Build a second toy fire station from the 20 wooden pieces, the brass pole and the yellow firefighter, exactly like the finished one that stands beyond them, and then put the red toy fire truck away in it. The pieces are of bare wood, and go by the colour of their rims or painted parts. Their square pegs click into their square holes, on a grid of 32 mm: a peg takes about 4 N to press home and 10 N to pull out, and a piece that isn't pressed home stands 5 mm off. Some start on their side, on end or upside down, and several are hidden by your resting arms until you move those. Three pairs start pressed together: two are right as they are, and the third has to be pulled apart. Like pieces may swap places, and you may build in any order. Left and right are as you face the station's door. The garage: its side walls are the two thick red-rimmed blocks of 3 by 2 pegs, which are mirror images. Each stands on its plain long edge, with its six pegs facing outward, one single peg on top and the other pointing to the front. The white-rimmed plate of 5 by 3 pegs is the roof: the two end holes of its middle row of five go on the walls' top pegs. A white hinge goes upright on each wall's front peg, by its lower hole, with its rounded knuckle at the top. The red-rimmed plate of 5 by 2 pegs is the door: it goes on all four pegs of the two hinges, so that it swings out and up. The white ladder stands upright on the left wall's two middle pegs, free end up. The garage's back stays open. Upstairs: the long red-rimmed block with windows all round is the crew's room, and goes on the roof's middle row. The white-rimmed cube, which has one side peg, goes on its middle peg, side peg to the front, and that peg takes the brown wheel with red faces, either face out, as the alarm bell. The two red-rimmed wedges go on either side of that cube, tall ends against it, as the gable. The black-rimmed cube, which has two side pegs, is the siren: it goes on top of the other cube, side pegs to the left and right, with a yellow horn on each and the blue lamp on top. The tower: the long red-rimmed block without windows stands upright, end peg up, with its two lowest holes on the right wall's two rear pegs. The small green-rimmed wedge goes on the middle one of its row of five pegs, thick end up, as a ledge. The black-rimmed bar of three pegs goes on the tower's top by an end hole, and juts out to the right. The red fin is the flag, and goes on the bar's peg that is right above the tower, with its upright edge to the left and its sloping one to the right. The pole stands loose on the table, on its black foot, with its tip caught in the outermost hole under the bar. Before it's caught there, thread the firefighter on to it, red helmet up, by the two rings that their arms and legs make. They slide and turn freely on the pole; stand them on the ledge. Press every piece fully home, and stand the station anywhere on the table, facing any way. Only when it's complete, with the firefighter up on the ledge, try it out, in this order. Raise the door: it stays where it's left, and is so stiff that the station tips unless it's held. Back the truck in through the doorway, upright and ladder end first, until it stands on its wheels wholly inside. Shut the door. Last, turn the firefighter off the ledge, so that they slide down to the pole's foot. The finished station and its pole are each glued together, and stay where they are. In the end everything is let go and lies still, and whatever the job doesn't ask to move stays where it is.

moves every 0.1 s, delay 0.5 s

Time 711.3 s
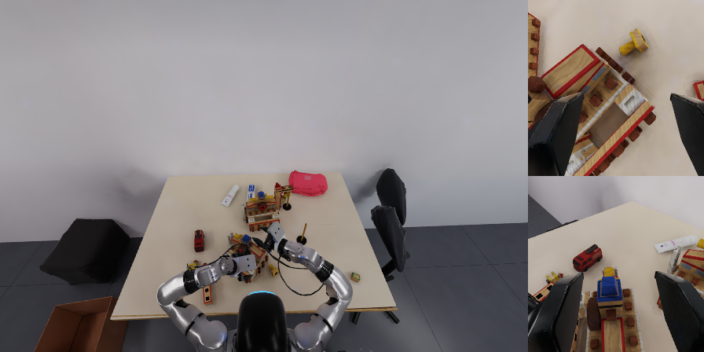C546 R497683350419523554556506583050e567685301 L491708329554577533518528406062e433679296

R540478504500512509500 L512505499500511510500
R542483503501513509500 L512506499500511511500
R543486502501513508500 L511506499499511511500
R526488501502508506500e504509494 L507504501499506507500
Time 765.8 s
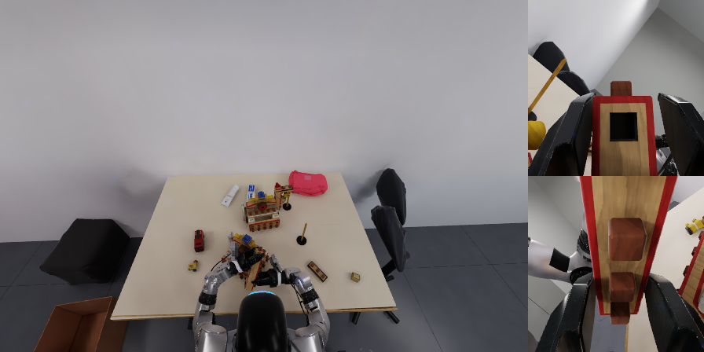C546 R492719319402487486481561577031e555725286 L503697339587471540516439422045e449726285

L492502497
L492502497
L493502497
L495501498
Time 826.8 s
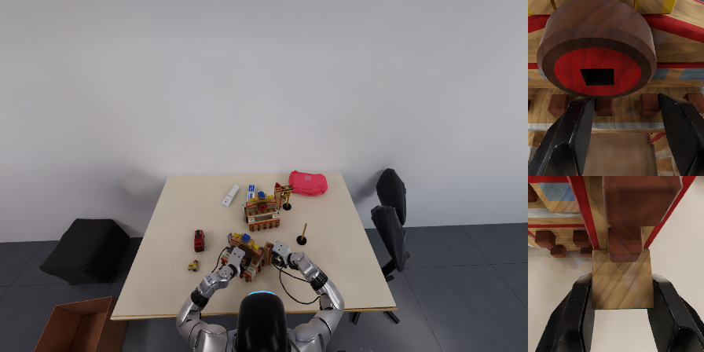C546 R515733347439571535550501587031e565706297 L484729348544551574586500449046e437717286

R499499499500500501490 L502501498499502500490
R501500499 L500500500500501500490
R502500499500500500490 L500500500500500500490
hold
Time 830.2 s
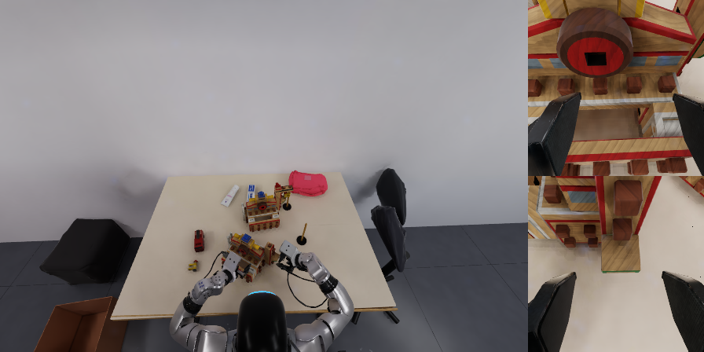C546 R521724343438569536549499587061e570701293 L482723340548549573584498446067e434715282

R504505499 L493504502499497502500
R504504499 L493504502499497502500
R503503500 L493504502499498502500
R501502500 L493504502500497502500
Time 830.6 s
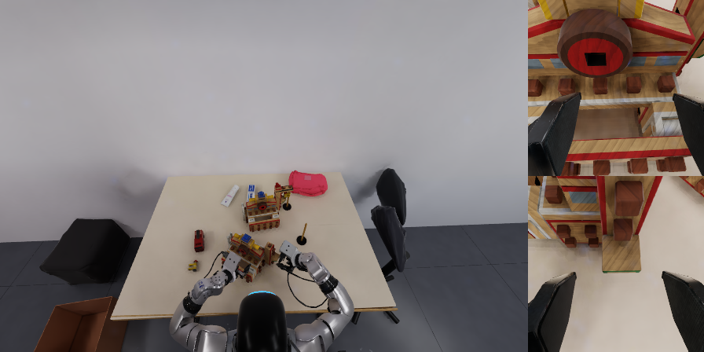C546 R521724343438569536549499587061e570701293 L482723340548549573584499446067e434715282

L492504503500497503500
L492503503500497503500
L493503503500497503500
L493503503500497503500
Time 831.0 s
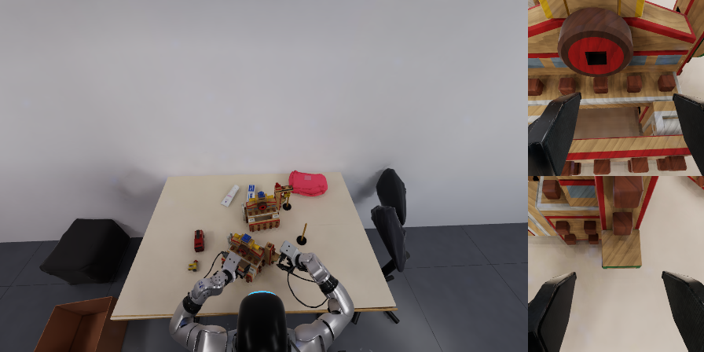C546 R522725343438570535550500587061e570701293 L482723340547549573584499446067e434715282

L493503503500497503500
R509494499501506501500 L493503503500497503500
R518488498503511502500 L493504502499497502500
R523487503504516503489 L493504502499497502500
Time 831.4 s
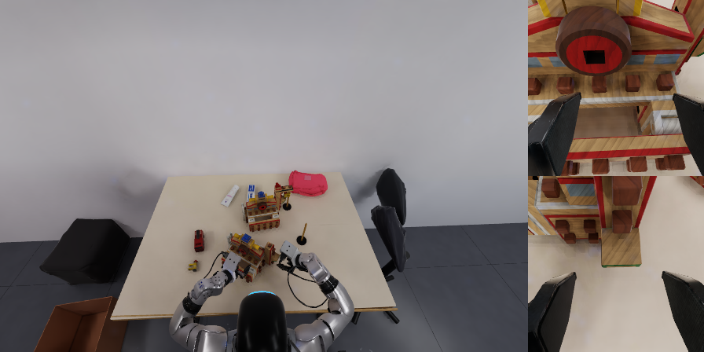C546 R522725343438570535550501587061e570701293 L482723340548549573584498446067e434715281

R523488510506519503489 L493504502499497502500
R522494515506521503486 L493504503500497503500
R521498517505521503491 L493504502499497503500
R522500519505521503488e497510496 L493504502499497503500
R522502519505521503491e497510496 L494504502499498502500
R521503518505521503495 L494504502
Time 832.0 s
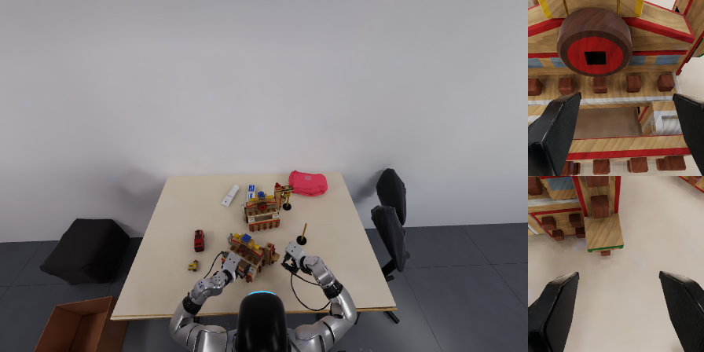C546 R527724343442569543559500580057e572702290 L482723340548549573584499446067e434715282

R520502520506521503500 L493504503500498502500
R521503519505521503500 L492504503500497503500
R523505519505522502500 L492504503500496503500
R525504521505522502500 L492504503499496503500
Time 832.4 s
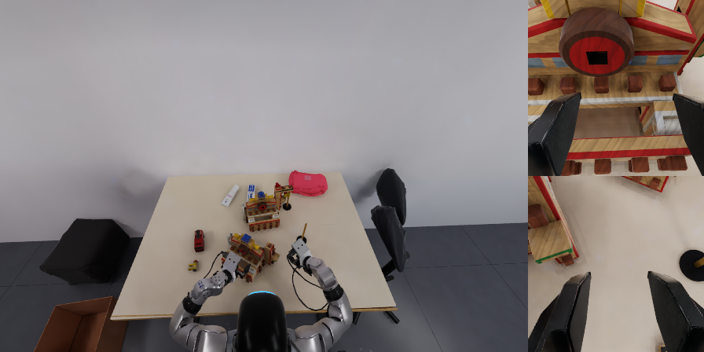C546 R535723349455564562580497560038e570708289 L482723340547549573584499446067e434715282

R524504522506522501500e492507502 L493504502499497503500
R521504521505520501500e493505504 L494504502499498502500
R514504519505516501500 L493504502499498502500
R508504516503512502500 L493504503499497502500
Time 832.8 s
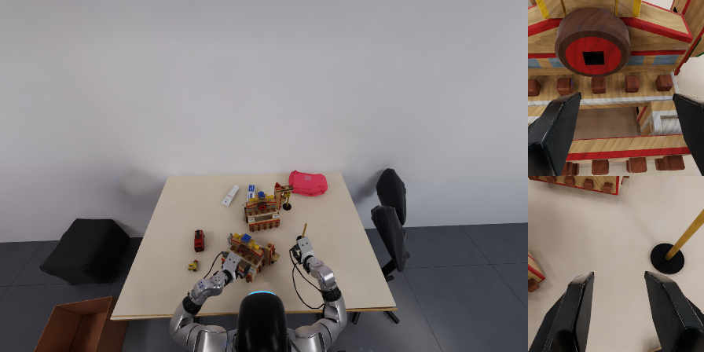C546 R541725356469558575592499538036e567713288 L482723340548549573584498446067e434715281

R507501511503508500500 L492504503499497503500
R504501510502505499500 L492504503499496503500
R502501509502504499500 L492504503500497503500
R501502510502503499500 L493504502499497502500
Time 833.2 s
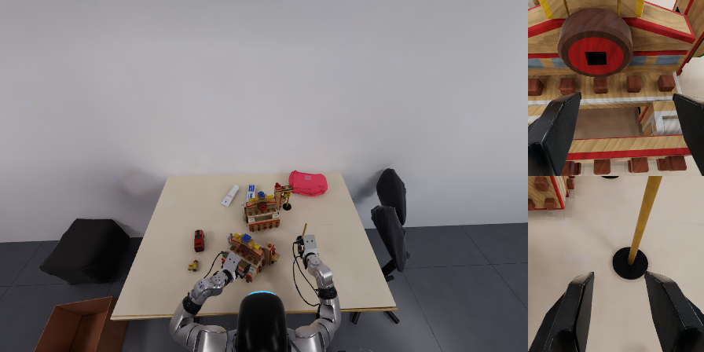C546 R549727363489554584599500513036e563716289 L482723340548549573584499446067e434715282

R501501509502503499500 L493504502500497502500
R500501509502503499500 L493504503500497503500
R499501509502503500500 L493503503500497503500
R499500507 L493503503499497503500
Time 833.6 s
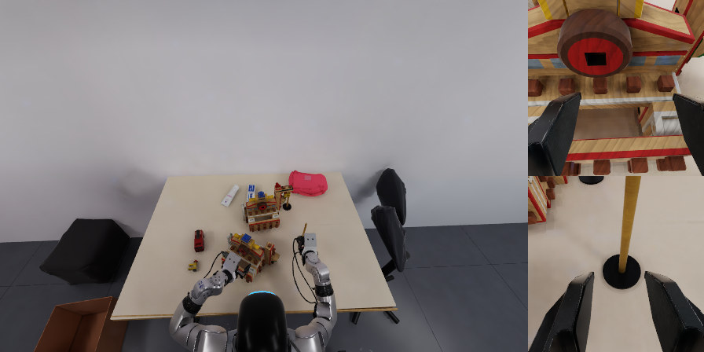C546 R551729366496552585600501504036e561718291 L482723340548549573584499446067e434715282

R499498504 L493504502499497502500
R498497503 L493505502499497502500
R497496502 L493505502499497502500
R497497502 L494503503500497502500
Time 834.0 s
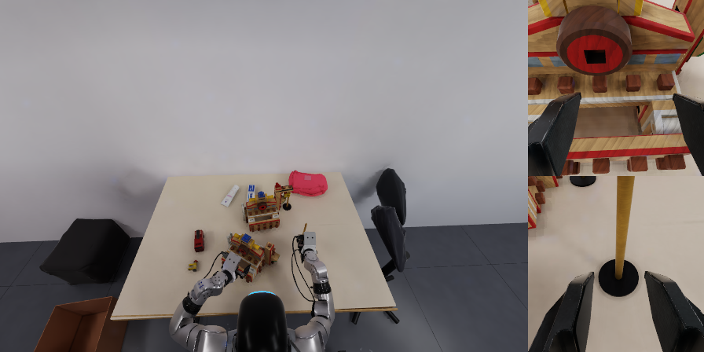C546 R552730369500551586600502499036e559718292 L482723340548549573584498446067e433715281

R497496502 L494503503499498502500
R497496502 L494504503499498502500
R497496502 L493504502499497503500
R497496502 L492504502500497503500
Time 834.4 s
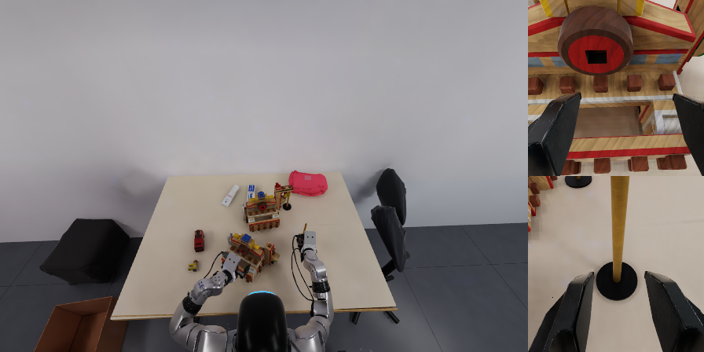C546 R553731370502551586600502497036e559718292 L482723340547549573584499446067e434715282

R497496502 L493504502500497503500
R498497501 L493504502500497503500
R498498501 L492504503500497503500
R499498500 L493504503499497502500
L493504503499497502500
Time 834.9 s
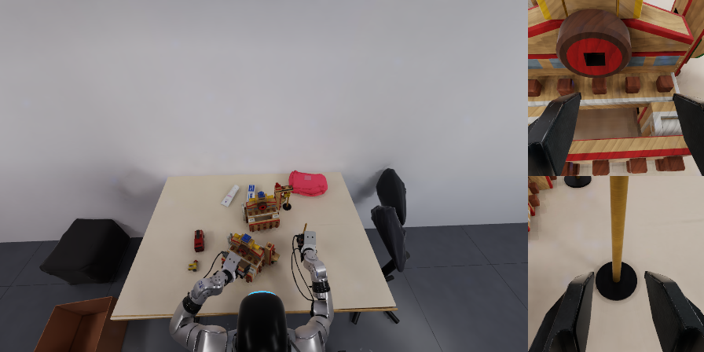C546 R553731370502551586600502497036e559718293 L482723340548549573584498446067e434715282

L493504503499497502500
L493504503500497503500
L493504503500497503500
L493503503499497502500
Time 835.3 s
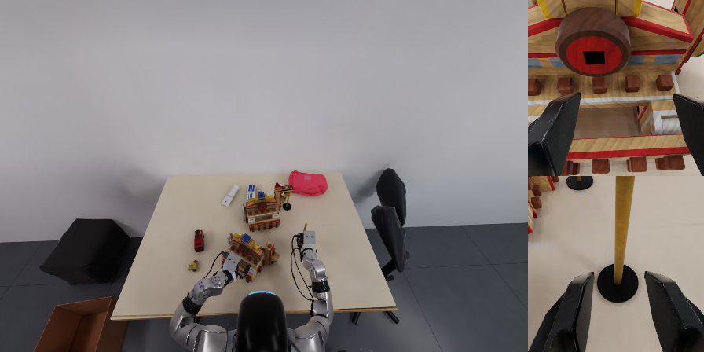C546 R552730371502550586600501497036e558718293 L482723340548549573584499446067e434715282

R501504507 L493503503499497502500
R501508513 L493504502499497502500
R503510517 L493504502499497502500
R503510516 L493504502499497503500
R502509514 L494504502500498503500
R502508512 L494504502499498502500
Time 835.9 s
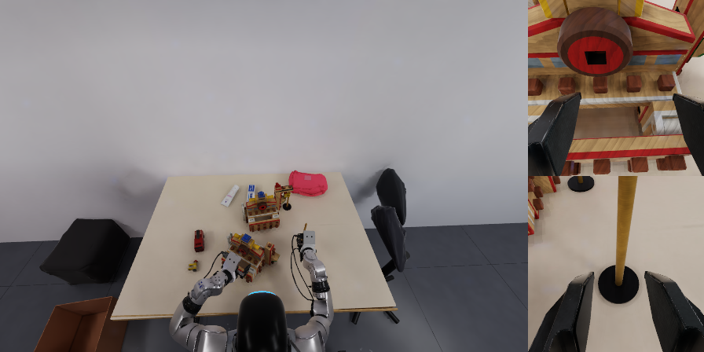C546 R552730371501550587600501498036e558718293 L482723340548549573584499446067e434715282

R502506509 L493504502500498502500
R501504507 L493504502499497503500
R500502504 L492504503500496503500
R500501502 L493503503500497503500
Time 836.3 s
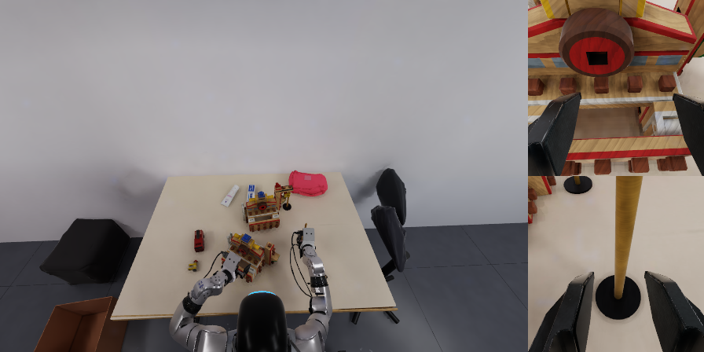C546 R553733376501550587600502498036e557716296 L482723340547549573584499446067e434715282

R500499501500500499464 L494504502499498502500
R500499501500500499464 L494504502499497502500
R499499501500500499479 L493504502499497502500
R499500501500500500492 L493504503499497502500
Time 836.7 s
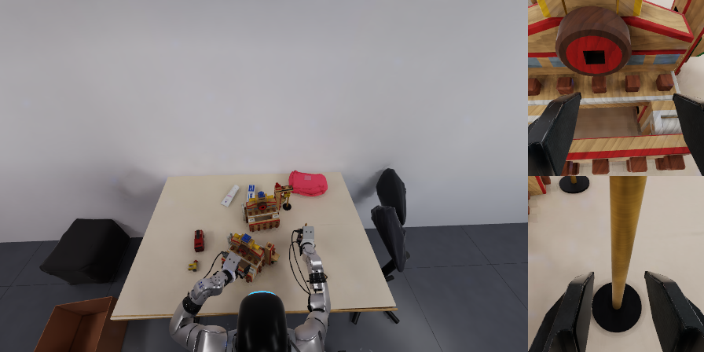C546 R553735379502550586600501497036e556715298 L482723340548549573584499446067e434715281

R500500501500500500492 L493504502499497502500
R500500500500500500492 L493504502499497503500
R500497500 L493504502499497503500
R500494500 L493504502499498502500
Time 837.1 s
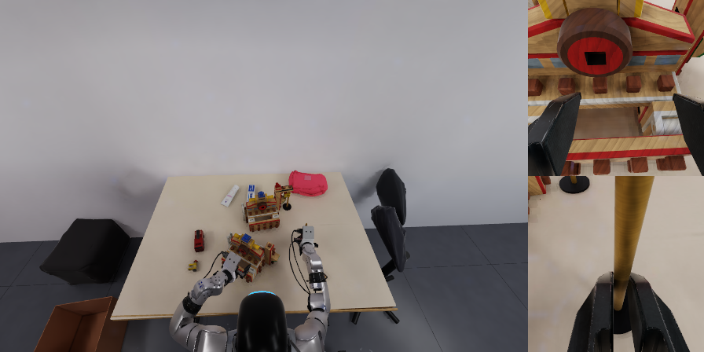C546 R553735379502550586600501497009e556714298 L482723340548549573584499446067e434715282

R499489500 L494504502499498502500
R500484501 L493504503500497502500
R500478502 L492504503500496503500
R501475502 L492504503500497503500
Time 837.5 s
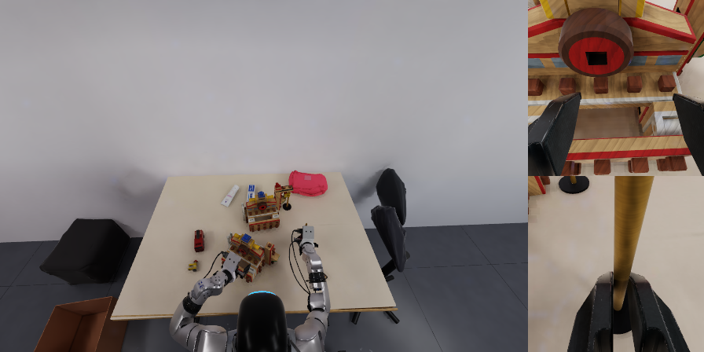C546 R553735379502550586600501497009e556714298 L482723340547549573584499446067e434715282

R500482501 L493504502500497503500
R500489501 L493504503499497503500
R500493502 L493504503499497503500
R500493502 L493504502499497502500
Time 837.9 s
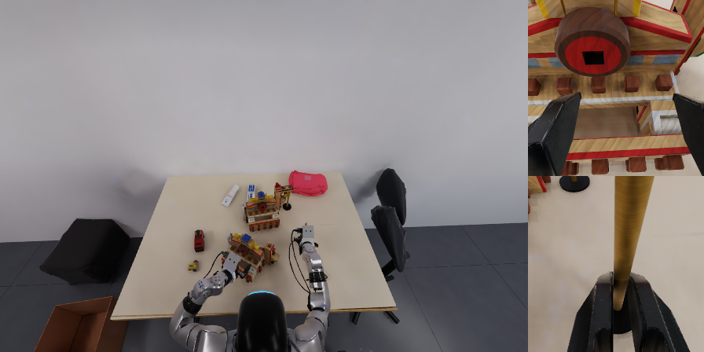C546 R553733379502552585600500497009e556714298 L482723340548549573584498446067e434715282

R500493502 L493505502499497502500
R500494502 L493505502499498502500
R500494502 L494503502500498502500
R500493502 L493504502499497502500
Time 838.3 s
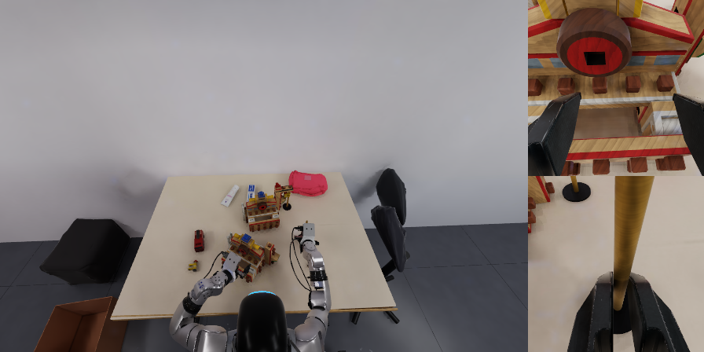C546 R553729379502552585600500497009e556712299 L482723340548549573584499446067e434715282

R500493502 L492504503499496503500
R500493502 L493504503499497503500
R500493502 L493504502499497503500
R500494502 L493505502499497502500
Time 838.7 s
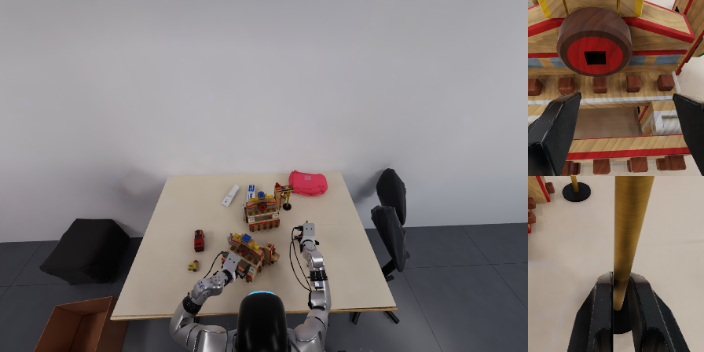C546 R553729379502552585600500497009e556712299 L482723340548549573584498446067e434715282

R500495502 L493504502499497502500
R500496502 L494504502499498502500
R500497502 L494504502500498502500
R501498501 L494503502500497502500
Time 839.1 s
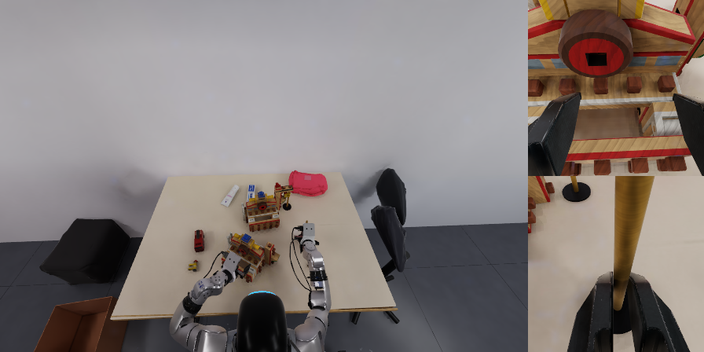C546 R553729379502552585600500497009e556712299 L482723340548549573584499446067e434715282

L492503503500497503500
R501498501 L493503503500497503500
L493504503499497503500
L493504503499497503500
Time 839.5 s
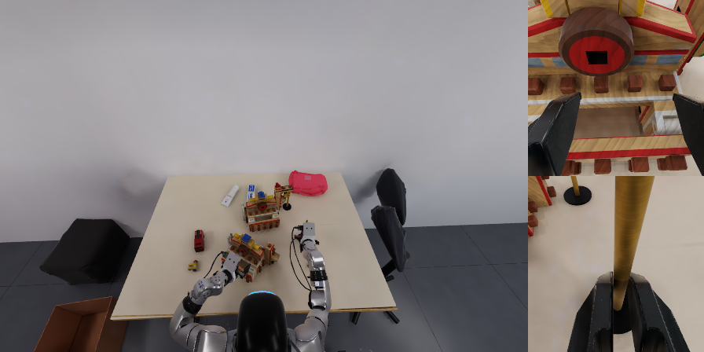C546 R553728379502551586600501497009e557712300 L482723340548549573584498446067e434715282

L493504502499497502500
L493505502499497502500
L493504502499497502500
L493504502499497502500
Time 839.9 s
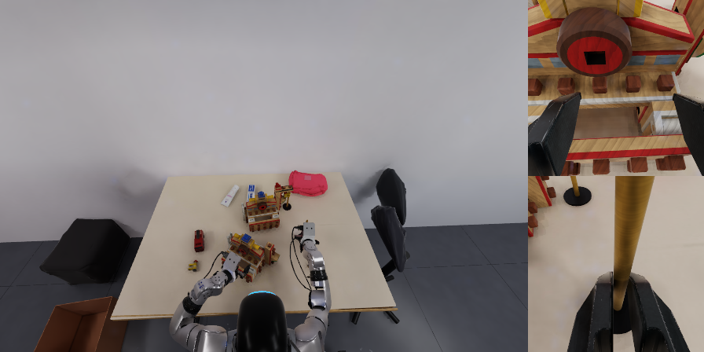C546 R553728379502551586600501497009e557712300 L482723340548549573584499446067e434715281

L494504502499497502500
L494504502499498502500
L494504502499498502500
R495489495500495500492 L493504502499497502500
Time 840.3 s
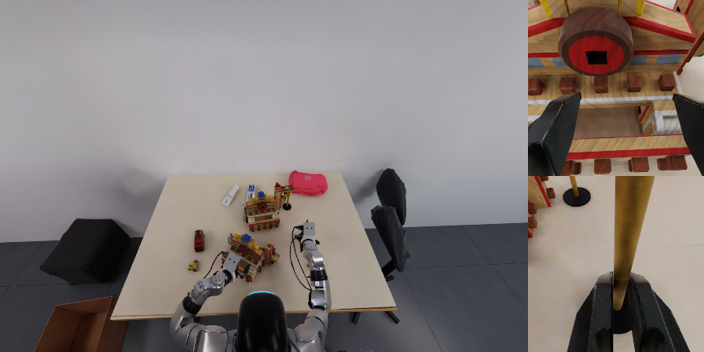C546 R553728379502551586600500497009e557712300 L482723340547549573584499446067e434715282

R491479490500490499492 L492504503500497503500
R481480480500484499492 L492504503500497503500
R472489472499481500492 L493504503500497503500
R476496476499485501492 L493504503499497503500
R476499475499486501492 L493504503499497503500
R475500473500485501492 L493504502499497502500
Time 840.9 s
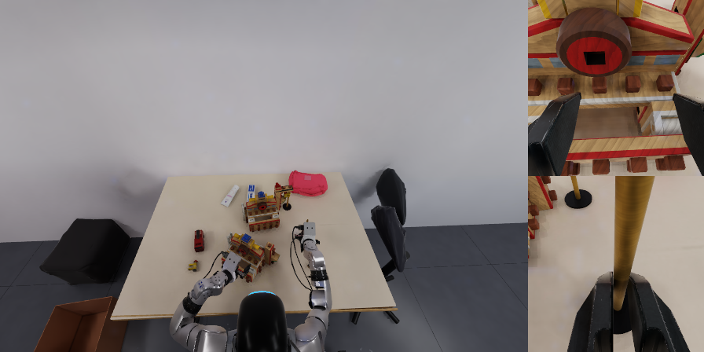C546 R553725379500550586600500500009e558711299 L482723340548549573584498446067e434715282

R477502474499486500492 L493505501499497502500
R476500473500486500492 L493505502499497502500
R474501471500485500492 L494504502499497502500
R477503472499486500492 L493503502499497502500
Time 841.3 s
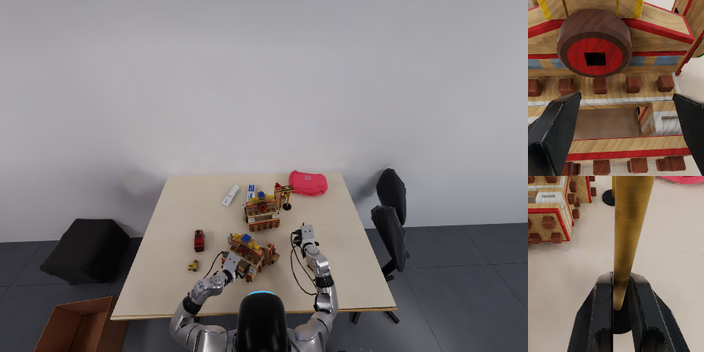C546 R546721371484550585598500518009e562711296 L482723340548549573584499446067e434715282

R477503472499486500492 L494504502499498502500
R476504470499485500492 L494503502499498502500
R479505474499487500492 L493504503500497503500
R482508478499487501492e510499486 L492504503500497503500
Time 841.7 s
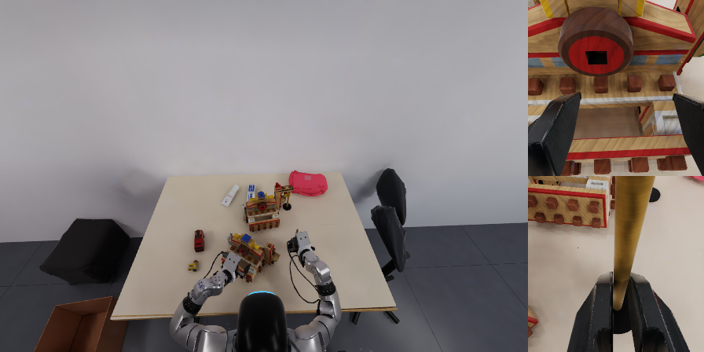C546 R539721363472550582595500533009e564713292 L482723340547549573584499446067e434715282

R485512481499488501492e510499485 L492504503500497503500
R486515482499489501492 L493504503499497503500
R487510488500492501492 L493504502499497503500
R496511495500496500492 L493504502499497503500
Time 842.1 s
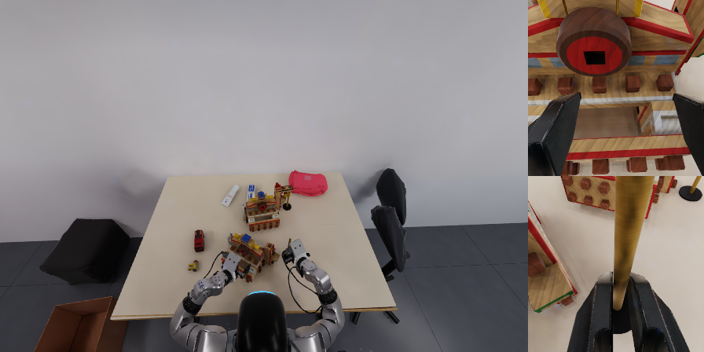C546 R529721352456550574586500551009e566715287 L482723340548549573584498446067e434715282

R500512498 L493505502499498502500
R503514499 L493505502499498502500
R503513500500500499492 L493505502499497503500
R503513500 L492504503500496503500
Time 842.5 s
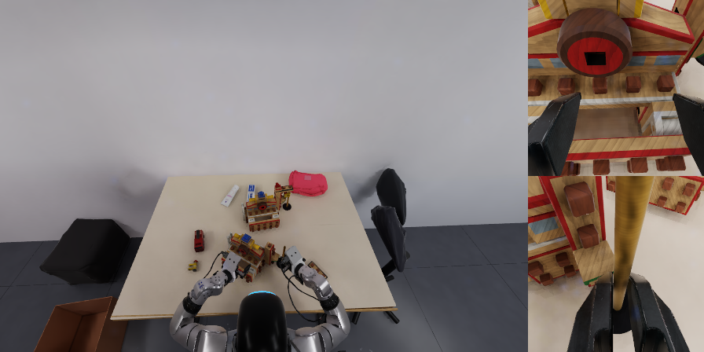C546 R524724345445550567578501563009e569715284 L482723340548549573584498446067e434715282

R503513500 L492504503499497503500
R503512500 L493504502499497502500
R503510500 L493504502499497503500
R503507500 L493504502499497503500
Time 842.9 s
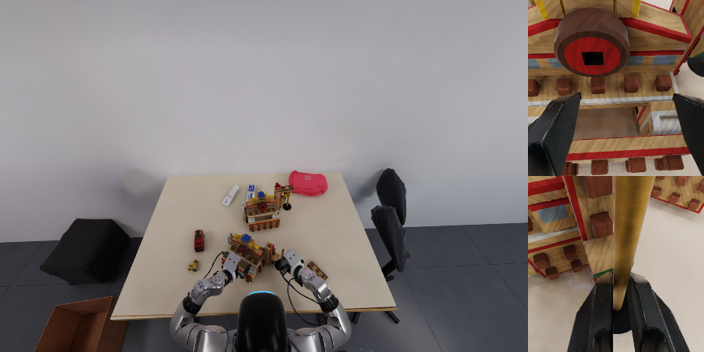C546 R522727344442550564575501566009e569715282 L483723340549549572584498445067e434715282

R503505500 L494504502499498502500
R502504500 L494504502499498502500
R502504500 L493504502499497502500
R503504500 L492504503499497503500
